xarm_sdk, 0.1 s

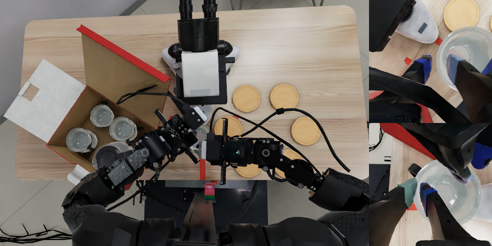R 176 13 180, 6 79 -62, 100 -5 4, 5. L 235 33 185, 34 -38 -86, -78 -62 -4, 18. Camera 143 -4 926, 14 7 -99, 1 -100 -7
right.set_servo_cartesian([175.6, 13.2, 180.2, 176.0, -51.9, 90.6])
right.set_gripper_position(46)
left.set_servo_cartesian([234.6, 33.2, 185.3, -177.5, -30.6, -52.9])
left.set_gripper_position(154)

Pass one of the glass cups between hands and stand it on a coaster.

right.set_servo_cartesian([174.0, 13.9, 181.0, 175.9, -52.1, 91.2])
right.set_gripper_position(0)
left.set_servo_cartesian([230.6, 35.5, 192.3, -177.5, -30.4, -53.5])
left.set_gripper_position(157)
